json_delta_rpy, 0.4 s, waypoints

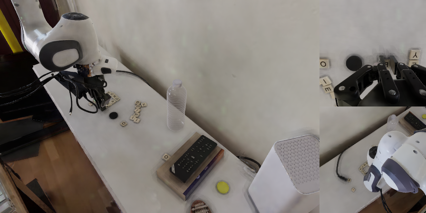R 428 -21 16, -1 0 -100, -1 100 0, 17. Camera 177 -588 575, 51 50 -70, 69 -73 -3

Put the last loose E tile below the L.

{"arm": {"position": {"x": 2.3, "y": 0.0, "z": -1.0}, "rotation": {"roll": 0.0, "pitch": -0.2, "yaw": -0.1}, "grip": 0.01}}
